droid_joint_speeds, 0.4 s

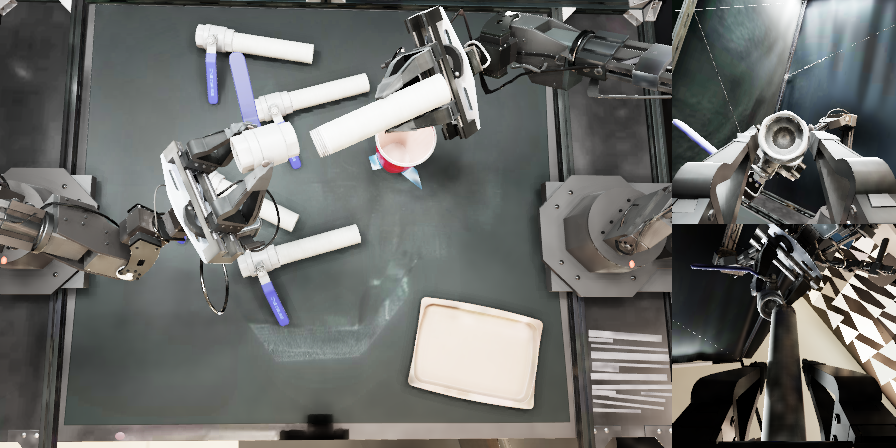R joints -42 3 33 -70 -92 -157, 89 -70 340, -57 75 32, -79 -41 -45, 32. L joints -16 -4 51 -40 -85 -164, 39 72 352, 48 -75 46, -88 -41 24, 43. Camera -116 6 863, 15 -3 -99, 0 -100 4

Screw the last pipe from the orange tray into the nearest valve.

[0.00, 0.00, 0.00, 0.00, 0.00, 0.00, 1.00, 0.00, 0.01, -0.01, 0.02, 0.00, 0.00, 1.00]
